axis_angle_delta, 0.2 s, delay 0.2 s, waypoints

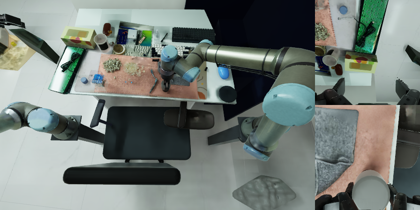R 268 -39 81, 0 0 -100, -100 0 0, 61. L 374 657 431, 52 -1 -86, 0 100 -1, 88. Camera -176 15 957, 33 0 -94, 1 -100 0

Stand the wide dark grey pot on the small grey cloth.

right position: 0.1 0.0 3.0; rotation: 0.75 -0.66 -0.03 0.6; gripper: 2.1
